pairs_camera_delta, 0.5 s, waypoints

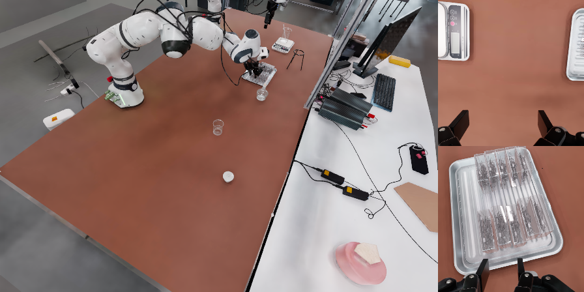R 235 -488 1354, 19 27 95, 76 57 -31, 40. L 365 -907 1493, -7 59 80, -44 70 -56, 89. Camera 860, 7 -59 -81

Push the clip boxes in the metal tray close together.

R: position x=+3 y=+20 z=+24 rotation rx=+7.6 ry=-1.3 rz=-13.1 grip=+1 | L: position x=+0 y=+0 z=+1 rotation rx=+0.0 ry=-0.1 rz=+0.2
